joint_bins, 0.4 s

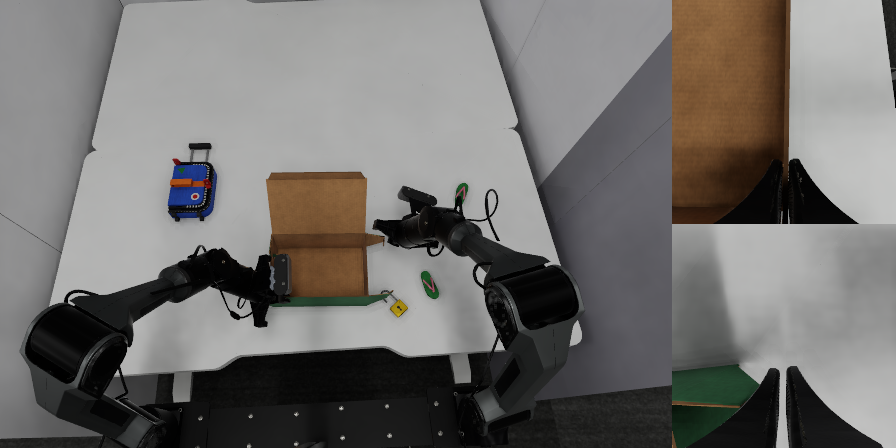R joints 14 105 -57 20 26 13, 367 -181 64, 29 25 -92, -23 -92 -32, 2. L joints -29 100 -47 -45 35 99, 237 67 66, -1 -48 -88, -100 4 0, 3. Camera -21 -36 939, 44 -2 -90, -5 -100 -1

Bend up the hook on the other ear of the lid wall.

128 128 128 128 128 128 5 128 128 128 128 128 128 0
